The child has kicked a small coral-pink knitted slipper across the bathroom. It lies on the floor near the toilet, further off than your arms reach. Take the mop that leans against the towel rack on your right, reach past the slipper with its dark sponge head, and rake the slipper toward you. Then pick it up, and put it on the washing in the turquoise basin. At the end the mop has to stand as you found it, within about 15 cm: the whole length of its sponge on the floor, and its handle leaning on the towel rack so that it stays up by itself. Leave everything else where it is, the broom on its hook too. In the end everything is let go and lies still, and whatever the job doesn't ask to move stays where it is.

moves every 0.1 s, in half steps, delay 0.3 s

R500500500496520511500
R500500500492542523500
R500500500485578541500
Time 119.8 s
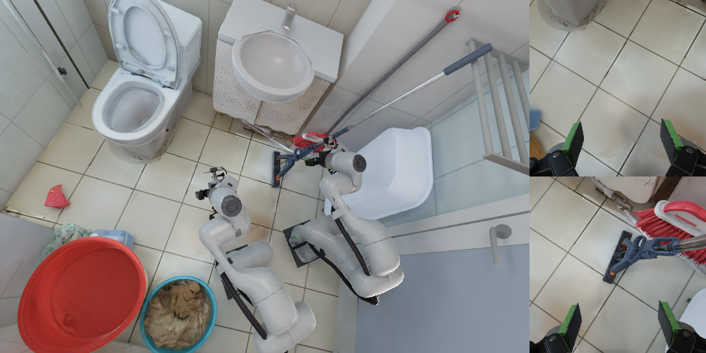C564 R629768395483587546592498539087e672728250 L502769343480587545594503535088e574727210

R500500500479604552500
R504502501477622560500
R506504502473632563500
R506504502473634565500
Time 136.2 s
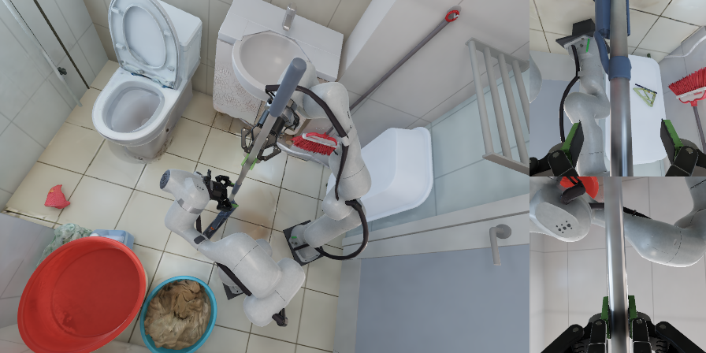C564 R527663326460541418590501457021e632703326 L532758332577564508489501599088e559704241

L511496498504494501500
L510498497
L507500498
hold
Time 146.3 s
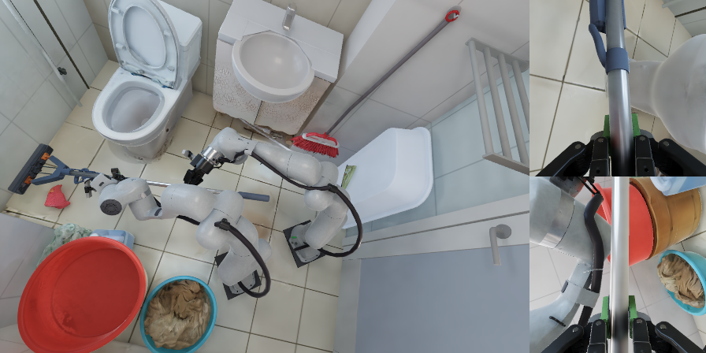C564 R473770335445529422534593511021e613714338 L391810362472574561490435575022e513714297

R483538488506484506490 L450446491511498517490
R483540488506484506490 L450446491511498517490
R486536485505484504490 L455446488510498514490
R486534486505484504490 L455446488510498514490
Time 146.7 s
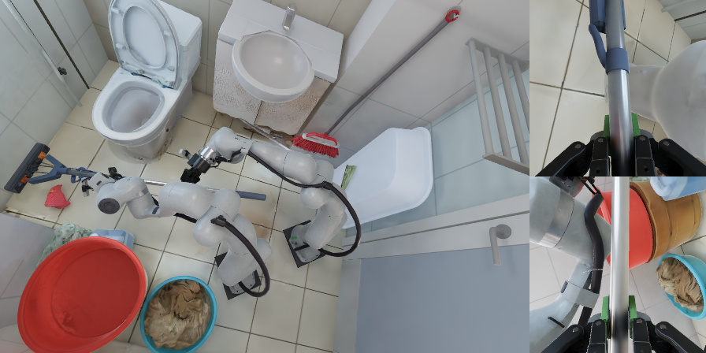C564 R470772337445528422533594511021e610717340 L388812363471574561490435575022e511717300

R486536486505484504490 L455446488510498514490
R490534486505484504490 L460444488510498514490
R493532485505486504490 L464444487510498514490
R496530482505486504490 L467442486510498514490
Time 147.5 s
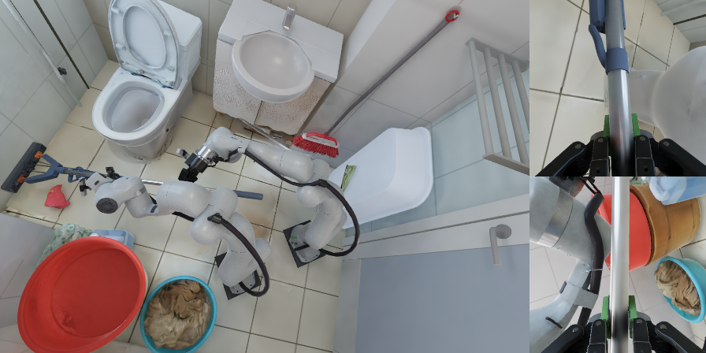C564 R467774338445528421532594512021e607720342 L385813364470573561491434575022e508719301

R505522487500490500490 L481452487505498510490
R510520495499492497490 L492462493504498506490
R513516500498496495490 L503474499
R512510502 L508484503
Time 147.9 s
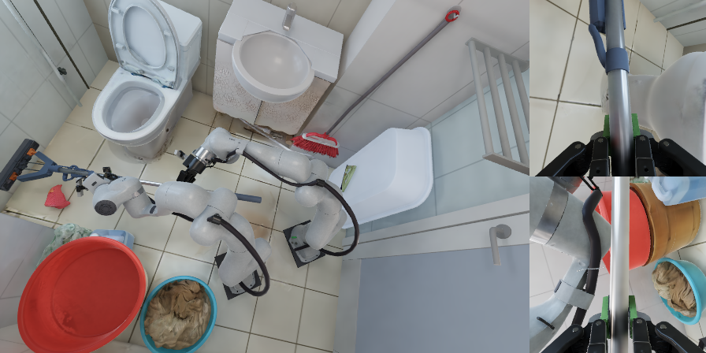C564 R465775336447529420528595515021e606722343 L381809363467570563494432573022e508719300

R509508503498502493490 L509494505
R508506503500502494490 L509500503
R506506500500502494490 L510502501
R504506499500502494490 L509504499
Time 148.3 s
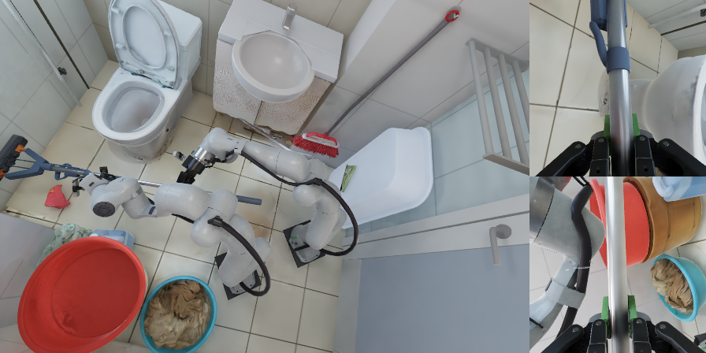C564 R466777335450528418527595516021e604723344 L379805362464569563496431572022e508718299

R503504499498504495490 L507502498
R503504499 L505500498
L504498499
L504496499
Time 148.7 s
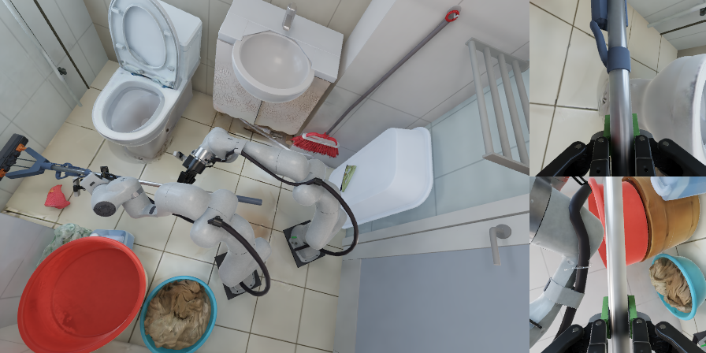C564 R466777336450529418527595516021e604723344 L380806362465569564495431572022e508718299

L504496501
L504496501
L504496501
L504498501
L503498503
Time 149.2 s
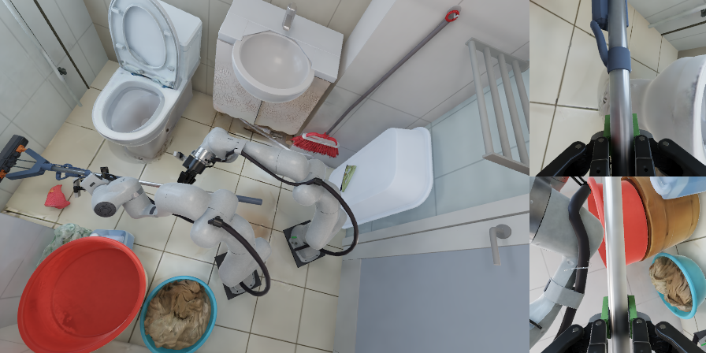C564 R467777336450528418528595516021e604723344 L380806362464569563495431572022e509718299

L503500503
L503500503
L504500501
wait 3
R494514500500504494490 L500522500499500496490
R487526502499504491490 L497546501498500493490
R479542505498504487490 L494574504498500489490
R469558508499504485490 L488598509496500486490
R462558510499504485490 L481598510498502487490
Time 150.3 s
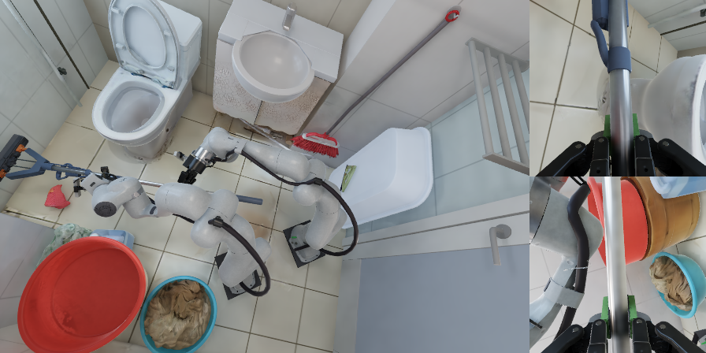C564 R467777336451528418528595516021e604723344 L381806362465569564494431572022e509718299

R452564510499504485490 L473604511499500485490
R443566511498504487490 L465604515501500485490
R444558510500504489490 L460588516502500488490
R441560511500502489490 L460590518502500488490
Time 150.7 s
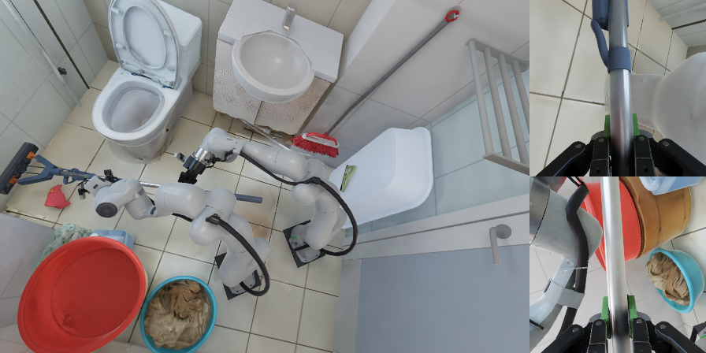C564 R467782336453531417535593515021e603725345 L383816361469572562490433573022e506720301

R438562512500502489490 L460592518502500488490
R444560510500502487490 L467596514501500485490
R449560505501504485490 L476600513502502484490
R483532494501504485490 L511570506502502484490
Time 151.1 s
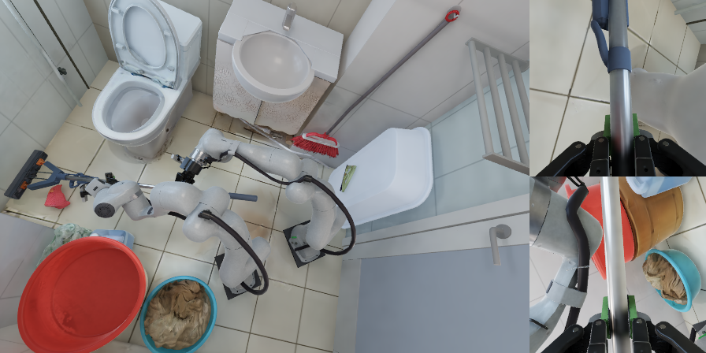C564 R464789338455532417540590513021e598731347 L381828362473575560486435574022e501727304

R512502485500506487490 L541538498503504486490
R526484482501506490490 L551512495502502488490
R547468474501506490490 L572492489502504488490
R566456468501506490490 L591484482500504487490
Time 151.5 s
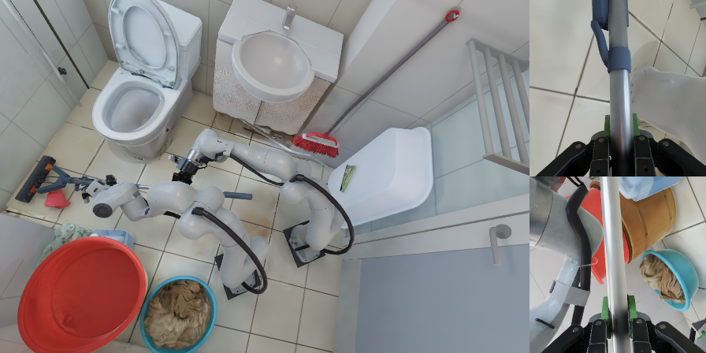C564 R461794339457534416546588512021e595736349 L381839362478577560482437575022e497732306

R574452465500508489490 L604484477501504485490
R581450463498508489490 L612484472499506485490
R584448460497510490490 L616484467496506486490
R579452462497510490490 L610486465496504486490
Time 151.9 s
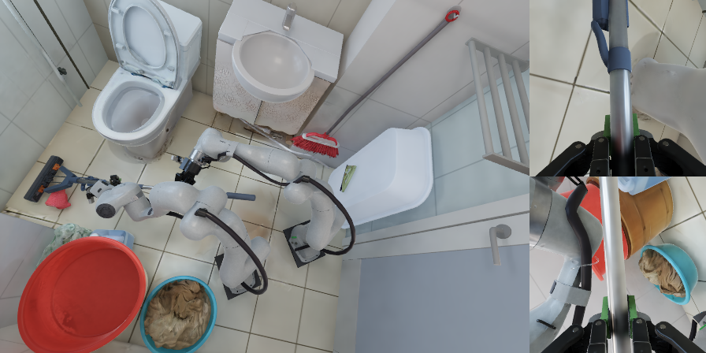C564 R466790337458536417550586513021e599730346 L387837363480577561481436575022e500728305

R579452464496510492490 L611486463496504486490
R579452464496510492490 L609486462496504486490
R573454467496510494490 L603486462496502488490
R573452469498512495490 L600482463495502490490
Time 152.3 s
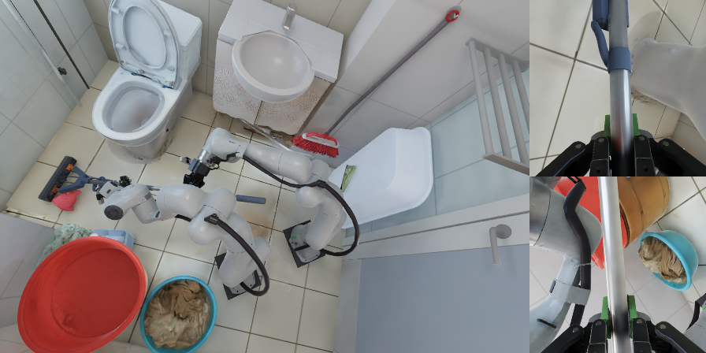C564 R477782333459538417554583512021e608719341 L401832361486578561480437575022e507719300

R573450469498512495490 L600476463495502490490
R568450469498512495490 L595474466495502490490
R569448467498512495490 L595470466497502490490
R569446467499512497490 L595468466497504490490
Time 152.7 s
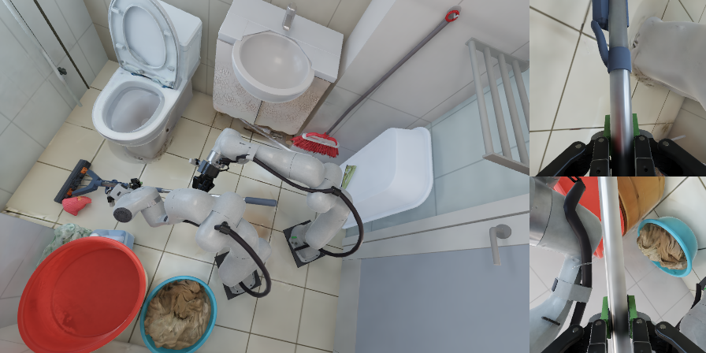C564 R488775330460540417559580510021e616711334 L416830358491579561478439576022e515712294

R565448468497512497490 L591470466496504492490
R565446466497512497490 L592468467496504492490
R565446466497512497490 L594468468496504492490
R561446466497512497490 L590468468496502492490
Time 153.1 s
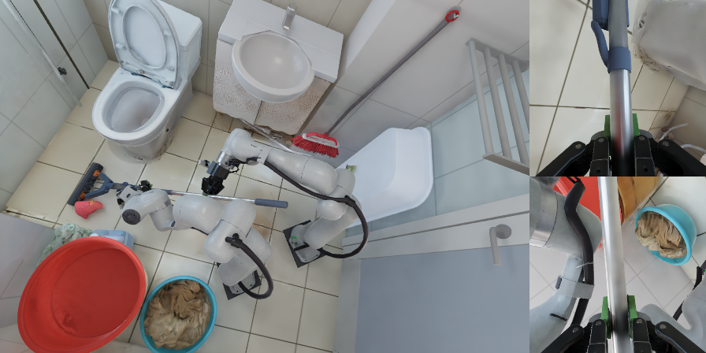C564 R499768326461541418563577509021e625705326 L429826355496580560476441577022e523706286

R561444466497512497490 L592468469497502490490
R561442465497514497490 L594466468499504491490
R558444468497514497490 L591468471499504491490
R558440468497514497490 L593466472497504490490
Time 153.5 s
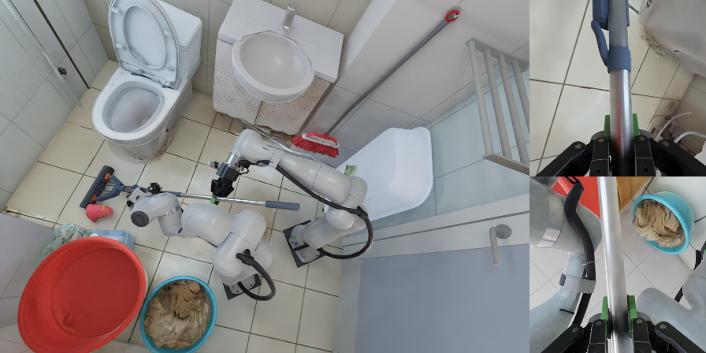C564 R509761322461542418566575507021e634701317 L442822351500581558475444579022e530702276

R558438470495514496490 L595464472497504490490
R552438472494512498490 L590466475497502490490
R553436470494512498490 L590464473498502489490
R552434468494512498490 L593464472498504489490
